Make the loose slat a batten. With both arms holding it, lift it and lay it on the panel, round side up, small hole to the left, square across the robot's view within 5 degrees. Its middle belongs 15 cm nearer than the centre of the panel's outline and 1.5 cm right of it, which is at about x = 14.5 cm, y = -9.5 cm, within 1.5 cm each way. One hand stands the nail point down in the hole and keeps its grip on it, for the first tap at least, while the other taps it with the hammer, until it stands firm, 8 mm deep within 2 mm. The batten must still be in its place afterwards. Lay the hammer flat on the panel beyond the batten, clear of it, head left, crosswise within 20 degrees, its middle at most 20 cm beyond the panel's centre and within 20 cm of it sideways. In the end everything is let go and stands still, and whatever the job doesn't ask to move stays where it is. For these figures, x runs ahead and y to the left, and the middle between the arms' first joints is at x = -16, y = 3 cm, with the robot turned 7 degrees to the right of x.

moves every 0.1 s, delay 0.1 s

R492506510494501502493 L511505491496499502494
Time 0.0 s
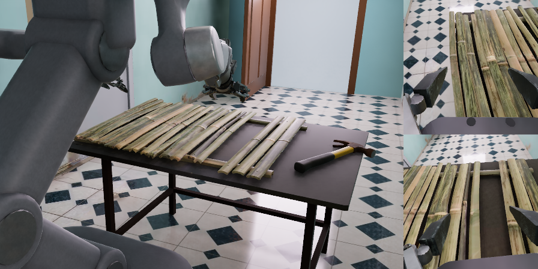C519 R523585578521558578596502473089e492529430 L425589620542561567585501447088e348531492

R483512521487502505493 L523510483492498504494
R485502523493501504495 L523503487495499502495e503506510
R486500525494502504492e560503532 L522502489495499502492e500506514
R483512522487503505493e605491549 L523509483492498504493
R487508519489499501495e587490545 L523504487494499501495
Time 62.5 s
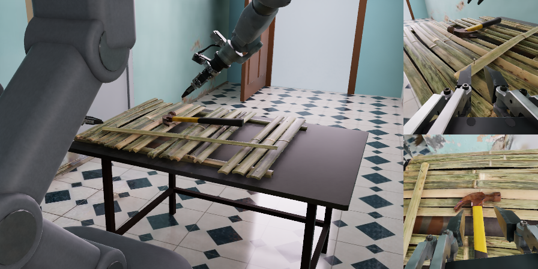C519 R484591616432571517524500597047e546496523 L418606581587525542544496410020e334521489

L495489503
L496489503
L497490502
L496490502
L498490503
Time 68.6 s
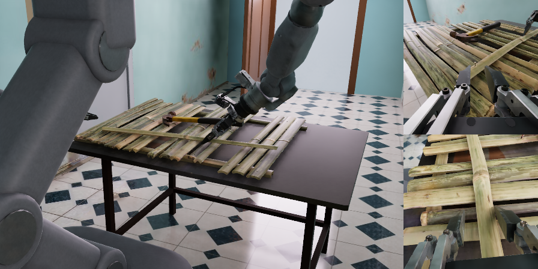C519 R503613557433570524534499594047e560493478 L414602580587524543545497411022e336519485

R499500495
R499500496
R499500498
hold
hold
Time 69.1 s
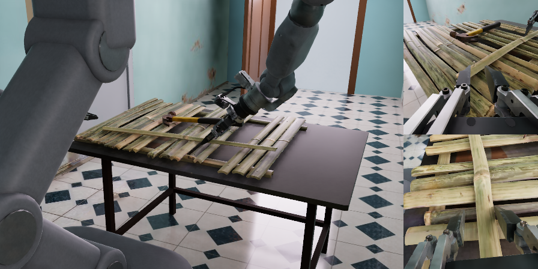C519 R502613556433570524534500594047e561492477 L414602580587524543545497411022e336519485

hold
R502499503
R503497506
R505489507
R506481507
R510471505
R512465504
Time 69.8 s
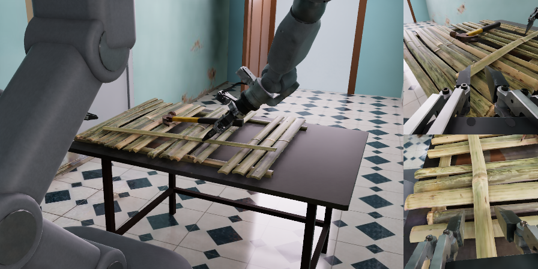C519 R503610556433571523533501594047e561491476 L414602580587524543545497411022e336519485

R515462503
R515462503
R510476503
R504489505
R499497503
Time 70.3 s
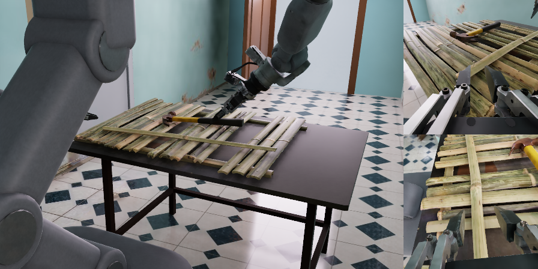C519 R509595555434571524534500594047e564482470 L414602580587524543545497411022e336519485

R500498503
R500498503
R500498503
R500498503
R500498502
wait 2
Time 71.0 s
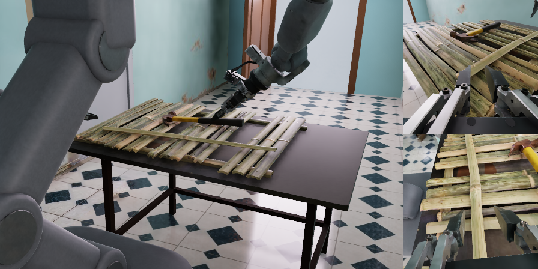C519 R509595556433571524534500594047e564481470 L414602580587524543545497411022e336519485

hold
hold
hold
hold
hold
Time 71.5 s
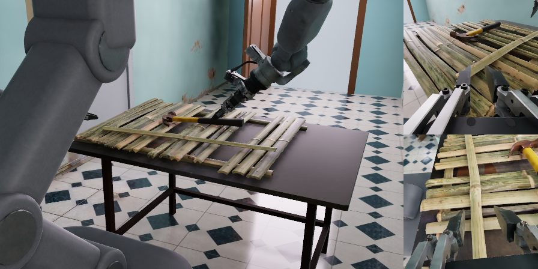C519 R509595556433571524534500594047e564481470 L414602580587524543545497411022e336519485

hold
hold
hold
hold
hold
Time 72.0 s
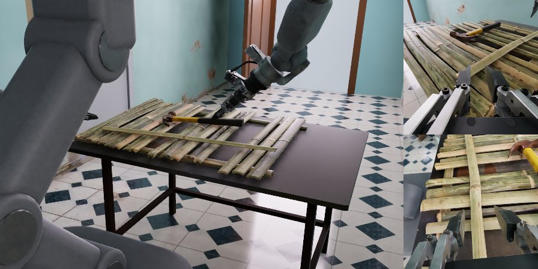C519 R509595556433571524534500594047e564481470 L414602580587524543545497411022e336519485

hold
hold
hold
hold
hold
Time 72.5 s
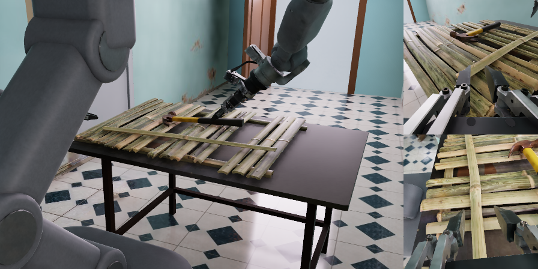C519 R509595556433571524534500594047e564481470 L414602580587524543545497411022e336519485

done
